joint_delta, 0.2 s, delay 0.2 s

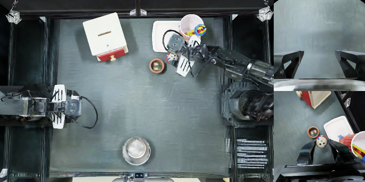R joints -35 -7 39 11 27 -17, 200 -141 110, 22 48 -85, 91 -42 0, 38. L joints -2 -38 55 1 47 -2, -1 236 130, -1 -42 -91, -100 2 0, 61. Camera 3 -6 849, 8 1 -100, 0 -100 -1

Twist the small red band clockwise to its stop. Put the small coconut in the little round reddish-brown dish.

R500500500500500500462 L510508485497502504501
